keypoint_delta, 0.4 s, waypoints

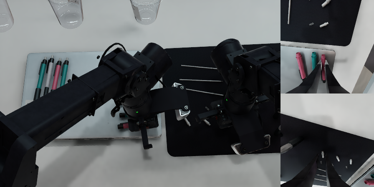R 181 825 335, 0 100 -1, -96 0 -29, 18. L -5 814 329, 16 99 1, 14 -1 -99, 9. Camera 849, -2 90 44, 100 2 0

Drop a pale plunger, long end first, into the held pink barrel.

R500512500496501499504501501 L499502499499500508502500489
